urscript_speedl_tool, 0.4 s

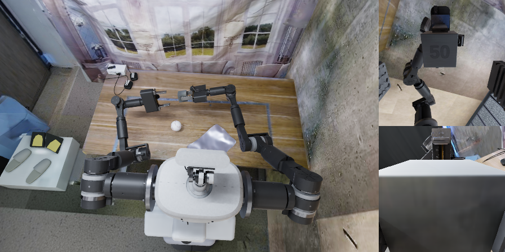R -32 1111 771, -98 18 -5, 3 45 89, 51. L -138 1129 766, 98 -18 5, -18 -88 45, 80. Camera 1388, 0 89 46, 100 0 0

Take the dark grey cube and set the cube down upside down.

speedl(in_tool([-0.155, 0.027, 0.010, -0.13, -0.72, -0.16]), a=5) # right
rq_move(128) # right
speedl(in_tool([-0.002, 0.002, 0.001, 0.00, 0.00, 0.00]), a=5) # left
rq_move(0) # left
